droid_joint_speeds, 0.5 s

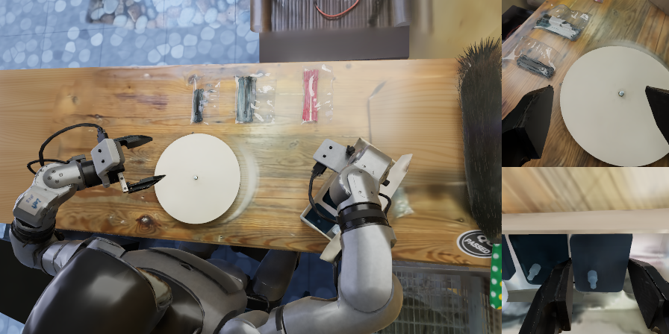R joints -103 -61 107 10 42 40 57, 311 -206 24, -2 -1 -100, 97 -23 -1, 46. L joints 26 65 71 -50 -73 68 -39, 191 180 124, 59 -57 -58, -69 -72 1, 79. Camera 221 -146 708, 5 22 -97, 39 -90 -19

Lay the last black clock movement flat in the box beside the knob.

[0.05, 0.03, -0.01, 0.02, 0.01, -0.01, -0.05, 0.62, 0.00, 0.00, 0.00, 0.00, 0.00, 0.00, 0.00, 0.00]
